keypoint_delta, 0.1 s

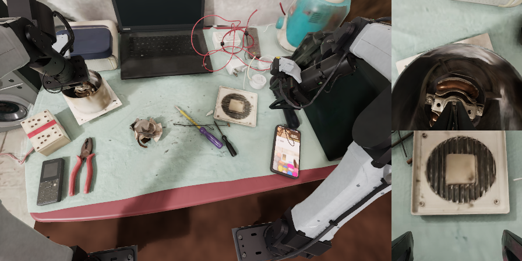R 274 429 352, -52 85 10, 20 1 98, 75. L -319 419 368, -16 89 43, 94 0 34, 4. Camera 533, 6 89 46, 100 -6 0

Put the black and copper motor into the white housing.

R500500500501500505499500496 L504513501495501496504501499
